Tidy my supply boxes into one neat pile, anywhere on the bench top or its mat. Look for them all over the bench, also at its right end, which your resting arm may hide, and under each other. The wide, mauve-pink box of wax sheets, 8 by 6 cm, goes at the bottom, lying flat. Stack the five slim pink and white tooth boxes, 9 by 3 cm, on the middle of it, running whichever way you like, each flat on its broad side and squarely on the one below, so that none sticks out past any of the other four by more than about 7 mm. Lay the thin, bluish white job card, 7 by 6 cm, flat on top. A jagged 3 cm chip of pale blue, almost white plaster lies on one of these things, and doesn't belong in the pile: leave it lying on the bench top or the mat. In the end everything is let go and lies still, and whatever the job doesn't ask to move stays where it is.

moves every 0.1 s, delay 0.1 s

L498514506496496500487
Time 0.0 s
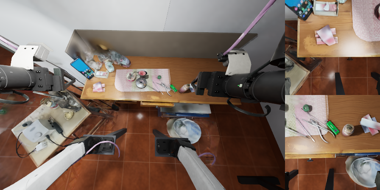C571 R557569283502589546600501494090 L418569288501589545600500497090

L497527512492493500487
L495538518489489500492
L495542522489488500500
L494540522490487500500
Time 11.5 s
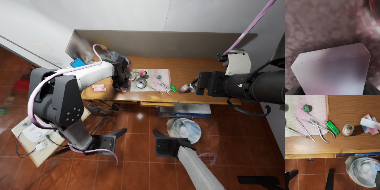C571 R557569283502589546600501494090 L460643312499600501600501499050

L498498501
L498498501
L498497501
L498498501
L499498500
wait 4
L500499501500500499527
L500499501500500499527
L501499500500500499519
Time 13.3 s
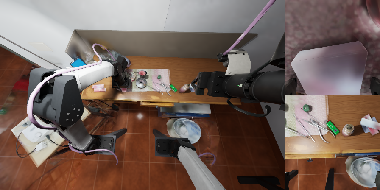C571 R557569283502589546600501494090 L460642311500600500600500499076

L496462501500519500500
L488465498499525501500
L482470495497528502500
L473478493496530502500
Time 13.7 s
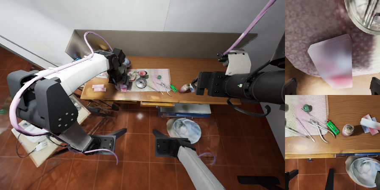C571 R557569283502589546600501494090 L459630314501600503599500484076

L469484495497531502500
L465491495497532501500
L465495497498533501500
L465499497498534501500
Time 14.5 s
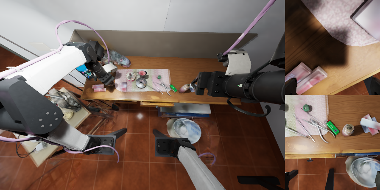C571 R557569283502589546600501494090 L436623314500600501576501435076

L466505497498534501500
L466505497498534501500
L465505497498534501500
L468505498498533501500
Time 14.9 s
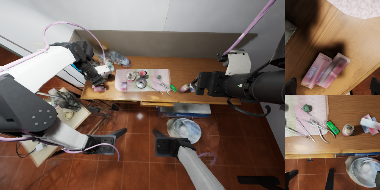C571 R557569283502589546600501494090 L425623314500600501555501416076

L472505498498530501500
L478505499498526500500
L487505500498519500500
L489507500497516500500
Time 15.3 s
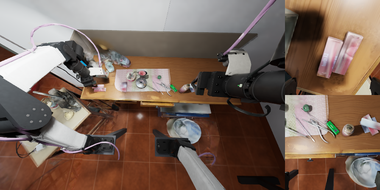C571 R557569283502589546600501494090 L415622314500600502533501406076

L491508499497514500500
L490510498496513500500
L490512497496511500500
L490512498496510500500
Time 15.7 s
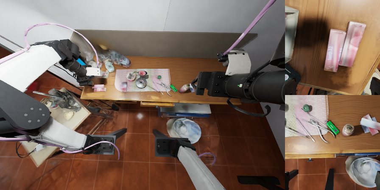C571 R557569283502589546600501494090 L412621315500600503521503402076

L491513498496510500500
L491513499495510500500
L494513498495508500500
L497514498495505500500
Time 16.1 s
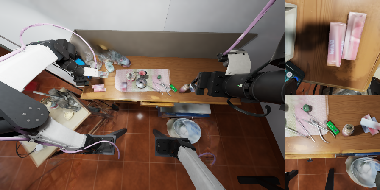C571 R557569283502589546600501494090 L409620315500600503513503401076

L499514496495503500500
L499514497495502500500
L500514497495502500500
L499514497495501500500
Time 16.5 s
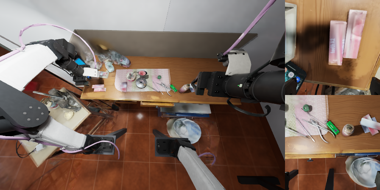C571 R557569283502589546600501494090 L409621315500600503511503401076

L500512497496501500500
L500506498
hold
hold
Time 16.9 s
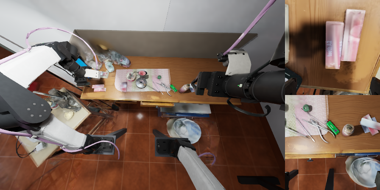C571 R557569283502589546600501494090 L408624314500600499510499400076

hold
L492509499500501500493
L484518499500503500493
L477525499500504500486
L477529499500504500486
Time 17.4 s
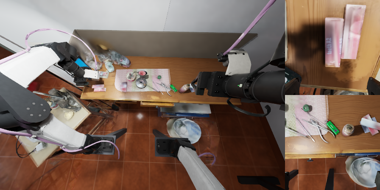C571 R557569283502589546600501494090 L406626314500600499509499400068

L482524501501504500486
L491521503502504500490
L496519503502503500494
L500518502
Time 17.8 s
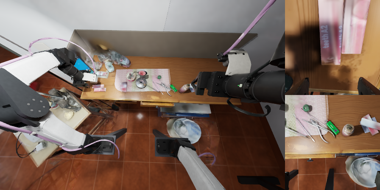C571 R557569283502589546600501494090 L400632313500600498506498400050

L500518502
L500516502
L500515502
L500514501
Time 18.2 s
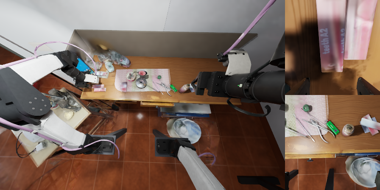C571 R557569283502589546600501494090 L400636314500600498505498400049

L500514501
L500512500
L500509500
L501507500
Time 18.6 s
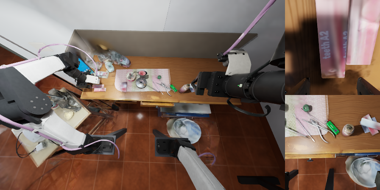C571 R557569283502589546600501494090 L400639314500600498504498400049

L501506500
L501506499
L501506499
L501505499
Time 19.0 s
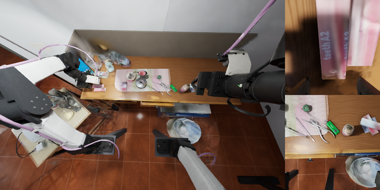C571 R557569283502589546600501494090 L400639314500600499504499400049

L501503500
hold
hold
hold
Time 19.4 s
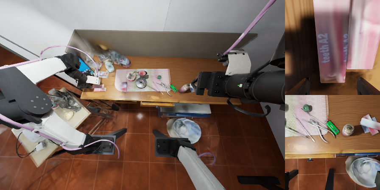C571 R557569283502589546600501494090 L400640314500600499504499400049

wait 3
L501500500
L500501500
L500504500
L500507500
L500510500
L500509501
L500505502
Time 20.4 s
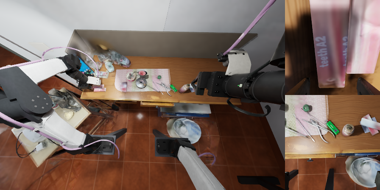C571 R557569283502589546600501494090 L400642313500600498504498400049

L500502502
hold
hold
hold
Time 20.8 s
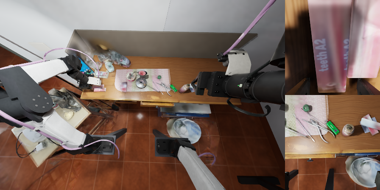C571 R557569283502589546600501494090 L400643313500600498504498400049

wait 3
R509510505499493500493 L500499501500500500493
R518521511497485500493 L500499500500500500493
R518523512497485500486 L500499500500500500486
R518527516497480500486 L500499500500500500486
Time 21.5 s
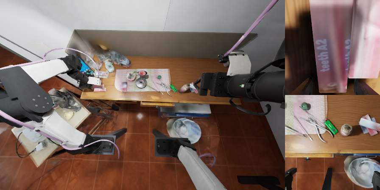C571 R561572284500590544600501498081 L400643314500600499504499400040

R517526517499475500486 L500499500500500500486
R515520514500478500486 L500499500500500500486
R516524515499477499486 L500499500500500500486
R516525515499475499490 L500500500500500500486
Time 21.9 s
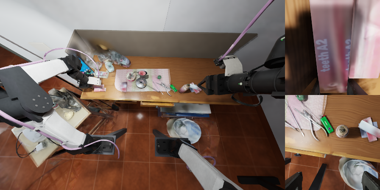C571 R567580288492592539599502515059 L400643314500600499504499400027

R514521513499479500495 L500500500500500500493
R518523514499478500500 L500490500500500500493
R519520516501475499500 L500480500500500500493
R516514514502479499500 L500479500
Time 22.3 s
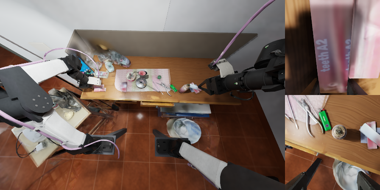C571 R573589292485593533594503534052 L401643313500600498504498400027

R516517513501479499500 L509469502
R515517513500478499500 L518461501
R516517513500479499500 L522455501
R517520511499480500500 L534462502503501501490
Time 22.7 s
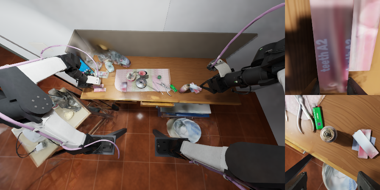C571 R580596297481594529586501551052 L402639313501600496505496400027

R515520508499480500500 L541473501
R516520509499480500500 L546484498
R510514505499484501500 L533491495
R509515504498484501500 L532493495500498500490
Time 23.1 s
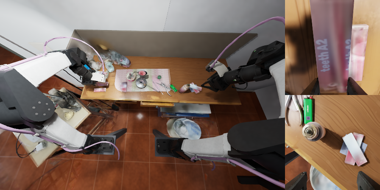C571 R586603302479594525575499566052 L415632314500600498501498400027

R510516503497484501500 L534494496
R514520505496482500500 L541493497502499500490
R510518500496486501500 L534492499
R511519498495486501500 L534492501503499501490
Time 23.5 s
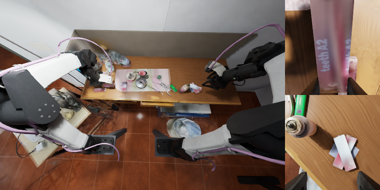C571 R591608306478595522565497576052 L426634312500600495500495400027

R512519498495484500500 L534493502504498501490
R517522502495482499500 L541494502504498501490
R511519498494486501500 L533494502504498500490
R509519495494487501500 L530495502503498500490
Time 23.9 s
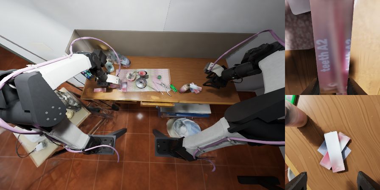C571 R596613309478596519553496585052 L438634312500600496498496400027

R507516494494488501500 L526496503503497500490
R508515495494488501500 L526497504503498500490
R507515495494489501500 L527497504503499500490
R505514492494490502500 L523498506503499500490
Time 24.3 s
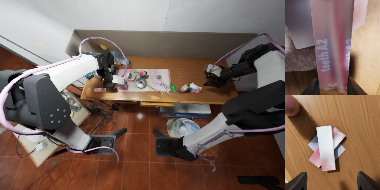C571 R600618312478596515543495590052 L446634311500600496498496400027

R502512490494492503500 L518499507503498500490
R500509489494494503500 L512499507502498500490
R498507489494496503500 L508499506
R497505488494498503500 L506498506
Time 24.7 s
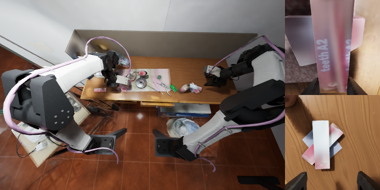C571 R602620313479597513537495593052 L451634311499600496499496400027

R496505489494499504500 L504498505
R496505489495499504500 L504498505
R496505489495499504500 L504498505
R496505490495499503500 L504498505
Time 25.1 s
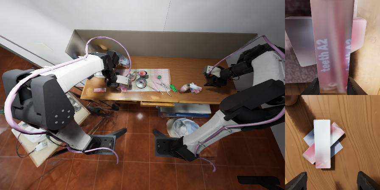C571 R602620312478597512535496593052 L451634311500600497499497400027

R497503492496500503500 L504502504
R498502496 L502506503
L501509502
L500510501
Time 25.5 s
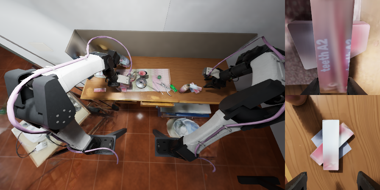C571 R602622310475597508535501594052 L452634312500600498500498400027

L499511500
L499509499
L499508497
L498506497
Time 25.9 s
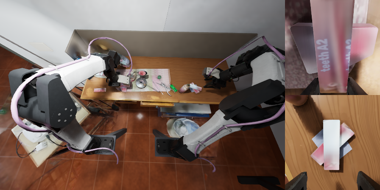C571 R602621310475597508535502594052 L452636313500600499500499400027

L498505496
L498505496
L498505496
L498504497
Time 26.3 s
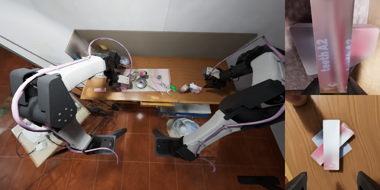C571 R602621310475597508535502594052 L452636313500600499500499400027

L499503498
L499502499
hold
hold
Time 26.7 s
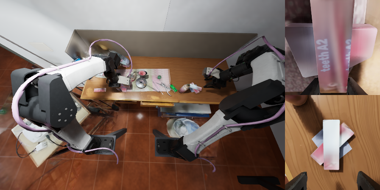C571 R602621310475597508535502594052 L452637312500600498500498400027

hold
L499500500500500501522
L499500500500500501522
L500500500500500501516
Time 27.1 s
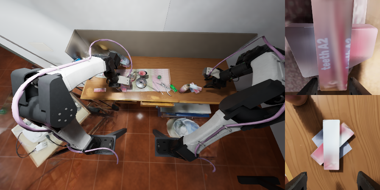C571 R602621310475597508535502594052 L452637312500600498500498400040

hold
hold
hold
L499489500500499500500
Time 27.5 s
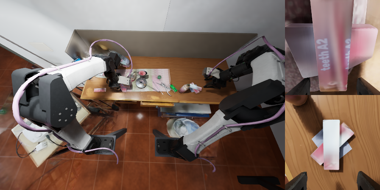C571 R602621310475597508535502594052 L452638312499600498500498400048

L499478500500498500500
L494466504500490499500
L488456510502483497500
L477457516502477496500
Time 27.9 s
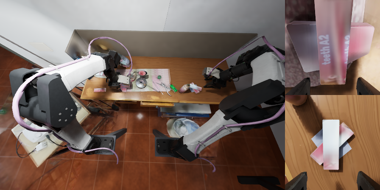C571 R602621310475597508535501594052 L452634313499600497503497400048

L467462518502473495500
L462470520501472494500
L463479520501472494500
L478489512500481495500
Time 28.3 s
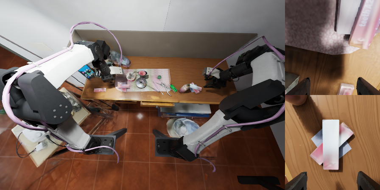C571 R602621310475597508535501594052 L441625320501600502529501404048

L479496512499482495500
L475497515499480494500
L482495514500484495500
R496510501 L475493517501481495500
